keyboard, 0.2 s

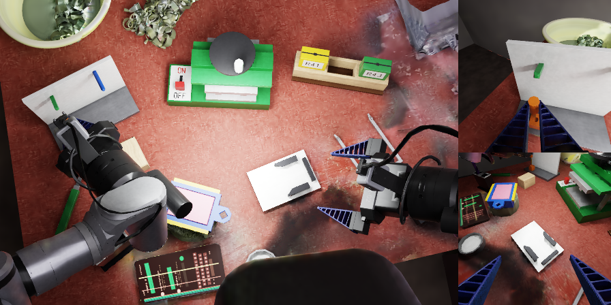R 181 1016 187, -82 54 22, 26 1 96, 102. L -307 1036 303, -63 36 68, 74 0 68, 15. Camera 1120, 0 97 23, 100 0 0

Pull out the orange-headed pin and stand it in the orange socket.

L> x15
